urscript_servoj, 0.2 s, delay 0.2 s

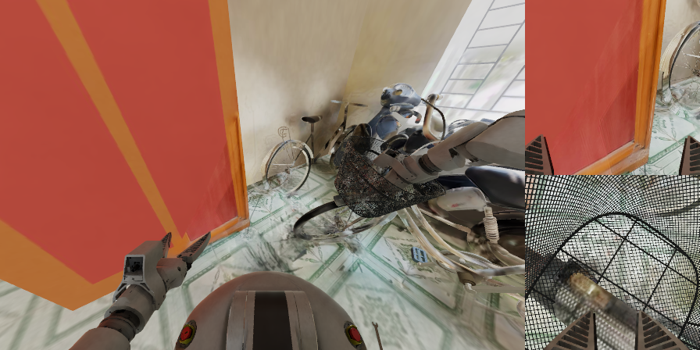R joints -53 -88 16 -113 45 -63 40, 536 -414 575, 52 15 -84, 60 -76 24, 36. L joints 127 -4 -9 -164 -6 17 -5, 339 266 546, 94 2 -35, 2 -100 0, 119. Base. Camera 39 23 978, 84 0 -54, 0 -100 0
servoj([-0.9321, -1.5390, 0.2789, -1.9796, 0.7925, -1.1047, 0.7040]) # right
rq_move(179) # right
servoj([2.2235, -0.0642, -0.1557, -2.8683, -0.1086, 0.3002, -0.0902]) # left
rq_move(2) # left
set_base([0.000, 0.000, 0.0000])

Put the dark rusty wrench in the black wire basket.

servoj([-1.0029, -1.4450, 0.4882, -2.0293, 0.7115, -1.1588, 0.7433]) # right
rq_move(178) # right
set_base([0.000, 0.000, -0.0003])
